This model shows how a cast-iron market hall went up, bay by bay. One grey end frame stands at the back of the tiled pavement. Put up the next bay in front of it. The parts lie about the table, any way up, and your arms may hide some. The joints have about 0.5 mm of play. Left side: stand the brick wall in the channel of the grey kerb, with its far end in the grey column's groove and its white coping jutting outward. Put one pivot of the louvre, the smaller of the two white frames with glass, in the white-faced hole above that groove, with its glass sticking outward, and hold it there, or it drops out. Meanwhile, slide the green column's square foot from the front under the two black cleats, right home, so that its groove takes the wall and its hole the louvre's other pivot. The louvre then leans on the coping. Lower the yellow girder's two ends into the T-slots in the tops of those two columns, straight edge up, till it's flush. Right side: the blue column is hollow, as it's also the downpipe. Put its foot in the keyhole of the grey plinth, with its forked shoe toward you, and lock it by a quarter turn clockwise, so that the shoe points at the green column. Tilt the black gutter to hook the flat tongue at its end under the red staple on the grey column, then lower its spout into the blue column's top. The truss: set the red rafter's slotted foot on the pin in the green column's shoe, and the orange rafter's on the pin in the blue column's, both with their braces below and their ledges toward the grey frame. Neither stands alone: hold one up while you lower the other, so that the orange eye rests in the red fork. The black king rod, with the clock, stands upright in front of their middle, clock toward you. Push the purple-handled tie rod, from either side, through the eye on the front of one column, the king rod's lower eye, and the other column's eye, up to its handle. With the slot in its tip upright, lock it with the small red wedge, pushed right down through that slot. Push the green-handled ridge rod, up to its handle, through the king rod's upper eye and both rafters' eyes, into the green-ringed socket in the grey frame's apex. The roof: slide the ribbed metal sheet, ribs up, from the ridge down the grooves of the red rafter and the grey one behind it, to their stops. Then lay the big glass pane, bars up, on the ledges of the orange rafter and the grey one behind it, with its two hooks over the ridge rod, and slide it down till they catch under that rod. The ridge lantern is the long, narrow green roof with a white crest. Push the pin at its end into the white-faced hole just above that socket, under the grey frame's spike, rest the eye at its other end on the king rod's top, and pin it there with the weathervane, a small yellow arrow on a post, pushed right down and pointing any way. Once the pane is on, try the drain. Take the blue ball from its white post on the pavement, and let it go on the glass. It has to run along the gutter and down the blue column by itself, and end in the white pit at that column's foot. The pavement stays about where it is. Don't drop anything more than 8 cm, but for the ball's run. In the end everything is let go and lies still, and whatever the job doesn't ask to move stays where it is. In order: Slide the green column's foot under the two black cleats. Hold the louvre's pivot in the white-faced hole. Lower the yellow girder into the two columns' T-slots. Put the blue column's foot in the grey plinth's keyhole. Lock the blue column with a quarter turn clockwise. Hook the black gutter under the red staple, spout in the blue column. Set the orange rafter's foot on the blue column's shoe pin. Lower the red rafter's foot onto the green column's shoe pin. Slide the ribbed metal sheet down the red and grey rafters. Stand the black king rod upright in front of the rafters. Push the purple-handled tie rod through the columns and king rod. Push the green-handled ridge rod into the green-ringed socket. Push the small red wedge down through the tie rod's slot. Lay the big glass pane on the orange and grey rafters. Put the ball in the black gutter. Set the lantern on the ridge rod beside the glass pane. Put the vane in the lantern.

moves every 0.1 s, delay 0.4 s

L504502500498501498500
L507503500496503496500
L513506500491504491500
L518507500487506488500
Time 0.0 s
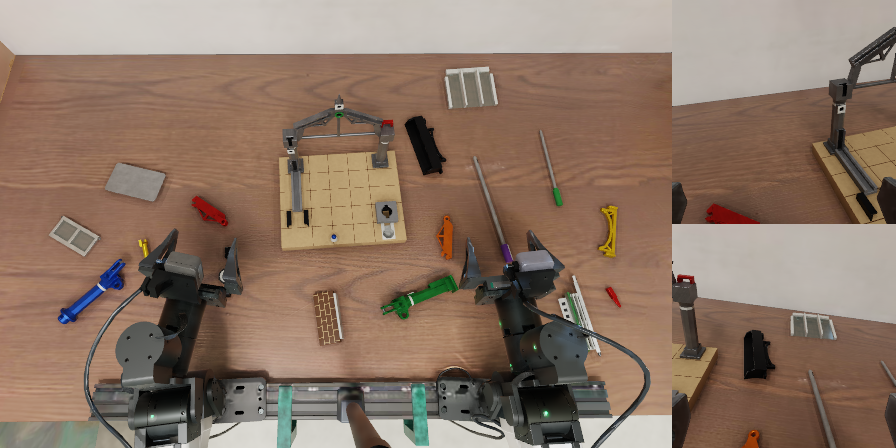C571 R565654296493508599599490508093 L448651294515508599599504485092

L521503499486506486500
L521495498487504485500
L521495497486503485500
L521496497485502485500
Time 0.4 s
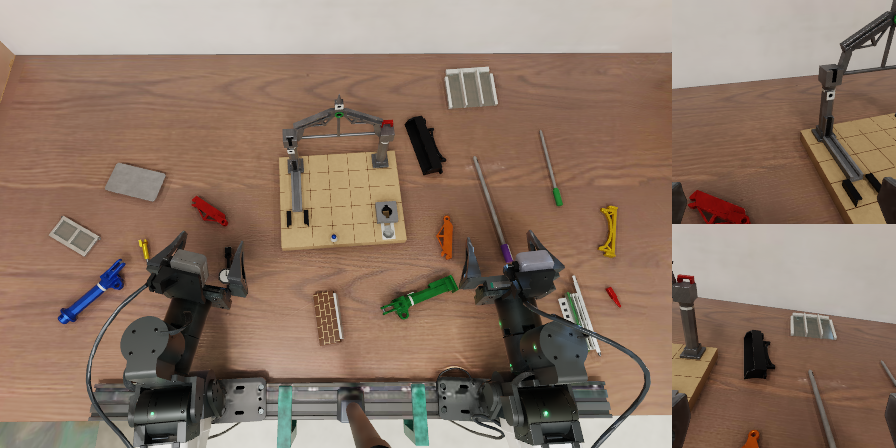C571 R565654296493508599599490508093 L453657294521519596598495479092

L520497497485501486500
L521497496484501487500
L521498494483500488500
L522497494482500489500
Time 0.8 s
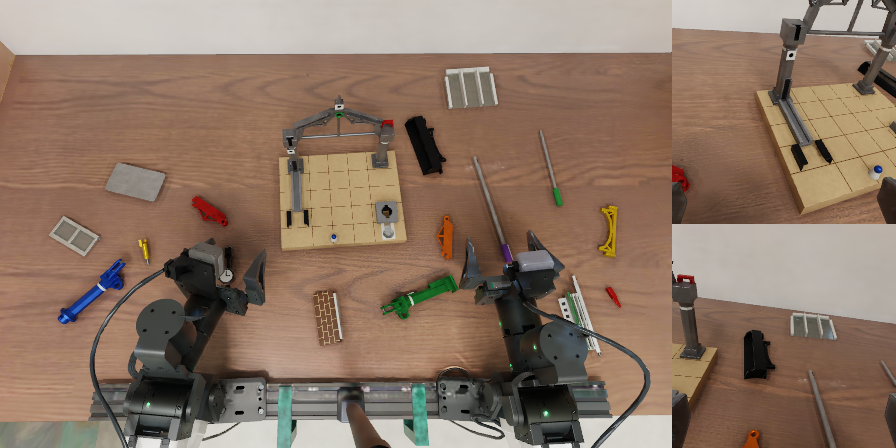C571 R565654296493508599599490508093 L461661292532534588594477474092

L522498493482499490500
L523498492482498491500
L523499490481498493472
L523499490481497494472
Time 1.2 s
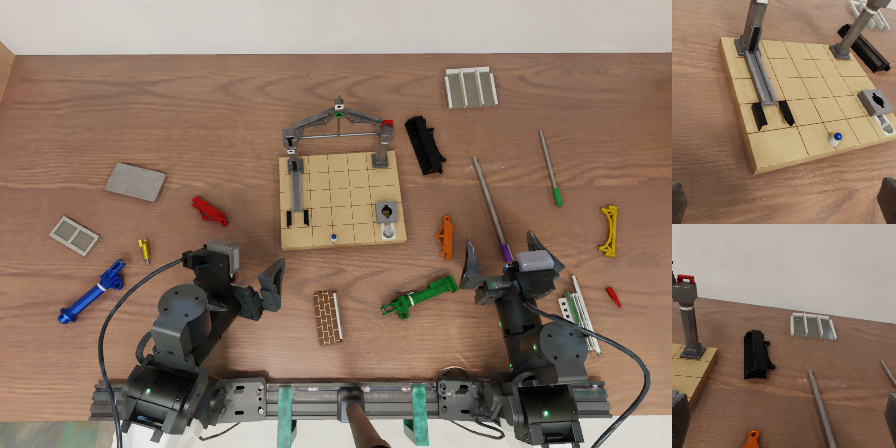C571 R565654296493508599599490508093 L469666288541550576590462477092

L523499489481496496486
L523499487482495497500
L522500485482494500500
L522501484482493502500
